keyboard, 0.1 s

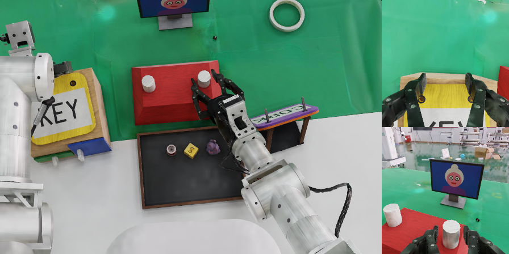R 33 1226 442, -38 47 80, 90 0 43, 47. L -329 1158 436, -10 93 36, 97 0 25, 66. Camera 1314, 0 97 26, 100 0 0

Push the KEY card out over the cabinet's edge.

L> w1
